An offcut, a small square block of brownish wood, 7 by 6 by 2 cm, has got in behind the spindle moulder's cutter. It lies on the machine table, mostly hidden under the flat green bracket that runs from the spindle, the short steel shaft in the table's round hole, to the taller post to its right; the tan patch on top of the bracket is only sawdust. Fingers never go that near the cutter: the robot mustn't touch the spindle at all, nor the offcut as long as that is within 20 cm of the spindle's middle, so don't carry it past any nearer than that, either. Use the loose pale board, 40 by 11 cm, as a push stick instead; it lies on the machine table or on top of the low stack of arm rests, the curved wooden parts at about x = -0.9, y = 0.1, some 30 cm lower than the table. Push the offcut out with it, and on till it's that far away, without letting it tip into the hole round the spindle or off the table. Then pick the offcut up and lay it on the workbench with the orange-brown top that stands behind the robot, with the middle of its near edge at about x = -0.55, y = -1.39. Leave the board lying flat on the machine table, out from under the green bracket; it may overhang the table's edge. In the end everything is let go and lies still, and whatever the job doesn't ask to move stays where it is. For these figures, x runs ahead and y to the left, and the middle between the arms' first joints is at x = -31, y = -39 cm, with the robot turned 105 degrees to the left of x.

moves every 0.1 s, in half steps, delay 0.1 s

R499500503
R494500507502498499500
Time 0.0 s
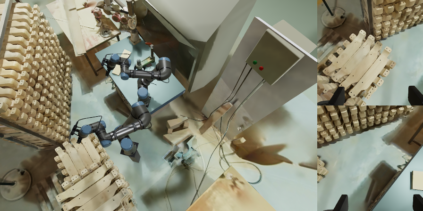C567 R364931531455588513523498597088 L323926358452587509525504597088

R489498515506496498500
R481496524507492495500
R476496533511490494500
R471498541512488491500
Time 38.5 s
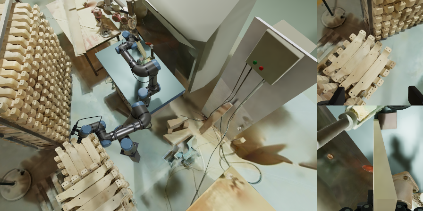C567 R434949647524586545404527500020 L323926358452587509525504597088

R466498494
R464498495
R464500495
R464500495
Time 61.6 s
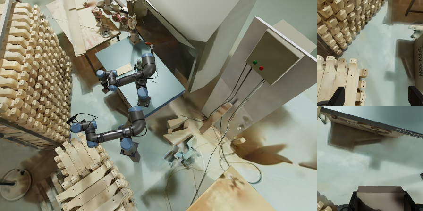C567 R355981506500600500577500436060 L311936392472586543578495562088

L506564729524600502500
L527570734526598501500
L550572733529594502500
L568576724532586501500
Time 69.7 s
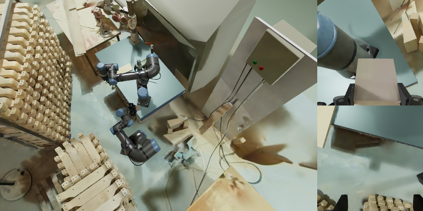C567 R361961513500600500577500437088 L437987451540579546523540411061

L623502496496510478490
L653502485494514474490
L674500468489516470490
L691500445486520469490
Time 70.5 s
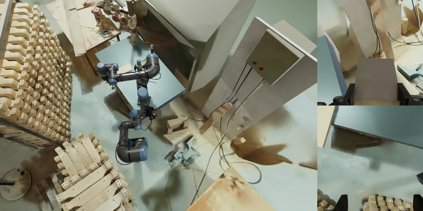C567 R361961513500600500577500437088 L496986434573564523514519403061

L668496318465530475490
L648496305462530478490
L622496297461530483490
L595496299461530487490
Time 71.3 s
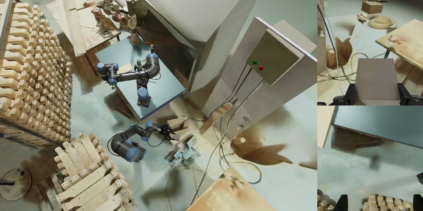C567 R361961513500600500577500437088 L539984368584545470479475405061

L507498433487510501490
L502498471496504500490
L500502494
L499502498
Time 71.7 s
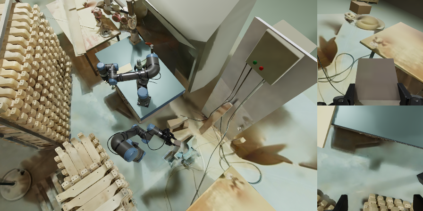C567 R361961513500600500577500437088 L541984356582543462474469409061

hold
hold
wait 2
L504500500501502502490
L517500500501504504490
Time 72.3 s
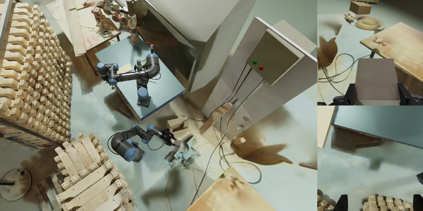C567 R361961513500600500577500437088 L541984356582543462473469409061

L535500502505506507490
L556504500505508509490
L577508499508512510490
L602514491511514511490
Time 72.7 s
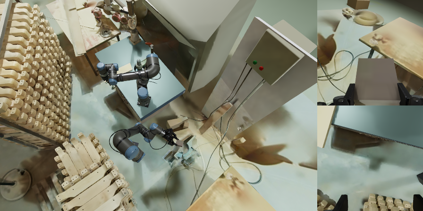C567 R361961513500600500577500437088 L548985356578547459471470409061

L622522477513516512490
L643532459516514513490
L660544437517516511490
L673554409518514508490
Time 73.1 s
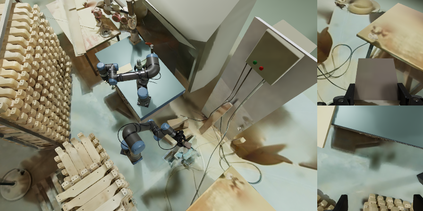C567 R361961513500600500577500437088 L571989351570556457464475410061

L678566377519514506490
L678576343518512502490
L670588311517512500490
L652598280514512497490
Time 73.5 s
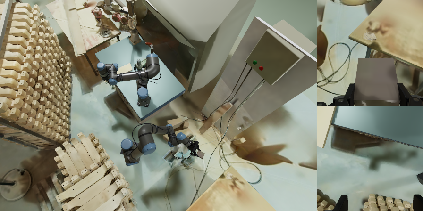C567 R361961513500600500577500437088 L603999327565563458457485411061

L628604257513510495490
L598606240510508492490
L566608235509506490490
L537604238507506489490
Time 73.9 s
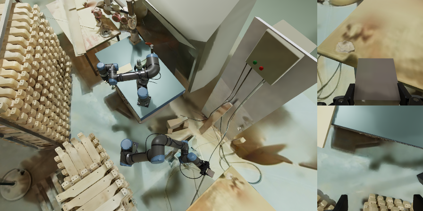C567 R361961513500600500577500437088 L625999283565564459451493413061

L509600253502506489490
L489590275500506489490
L474578307499504492490
L467564341499504492490
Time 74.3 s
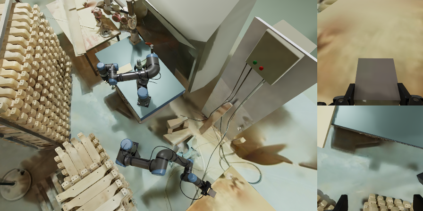C567 R361961513500600500577500437088 L627999239568560457448499415061

L469550385498502494490
L480532431
L491514471
L497504493
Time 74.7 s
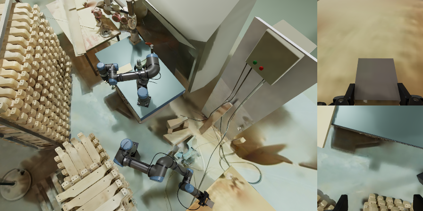C567 R361961513500600500577500437088 L622999219569557456447499416061

L500504500
hold
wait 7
L500524500
L500568500
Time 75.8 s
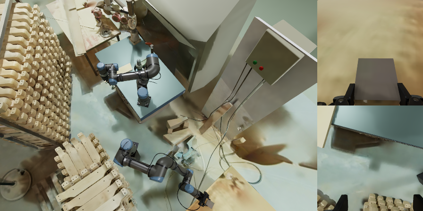C567 R361961513500600500577500437088 L622999218569558456447499415061

L500584500
L500554500
L500514500
hold
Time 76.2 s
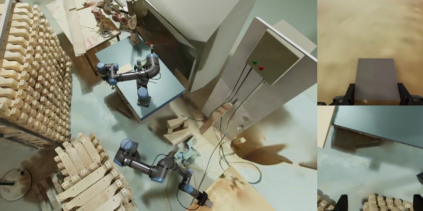C567 R361961513500600500577500437088 L622999219569558456447499415061

hold
hold
L500498500500500500527
L500498500500500500527
L500498500500500500527
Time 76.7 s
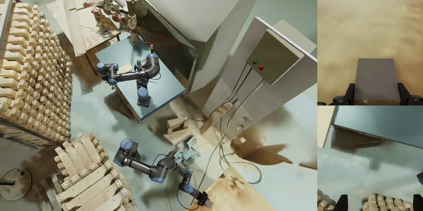C567 R361961513500600500577500437088 L622999219569558456447499415064

L500498500500500500520
L482464513500500500508
L462428525
L445394536
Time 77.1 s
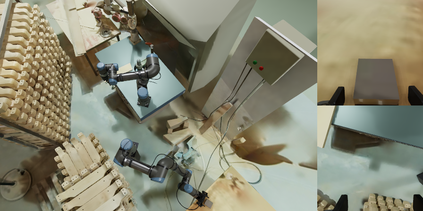C567 R361961513500600500577500437088 L620999220569558456447499415088

L442390539
L461430526
L485470512
hold
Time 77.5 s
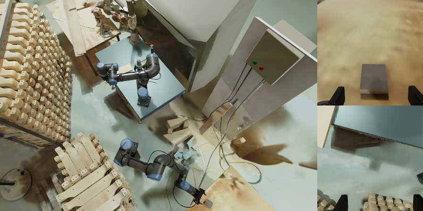C567 R361961513500600500577500437088 L611999225569558456447499415088

hold
L501504502
hold
hold
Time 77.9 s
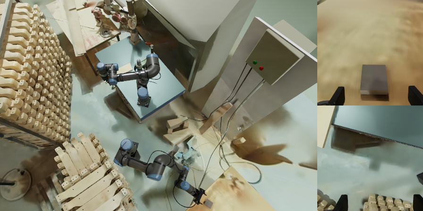C567 R361961513500600500577500437088 L611999225569558456447499415088

hold
hold
hold
hold
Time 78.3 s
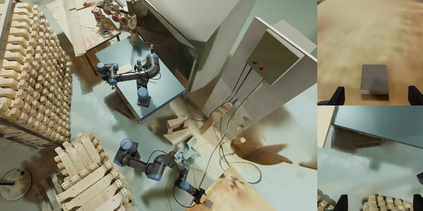C567 R361961513500600500577500437088 L611999225569558456447499415088

hold
hold
hold
hold
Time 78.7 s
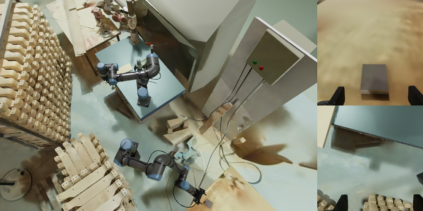C567 R361961513500600500577500437088 L611999225569558456447499415088

done
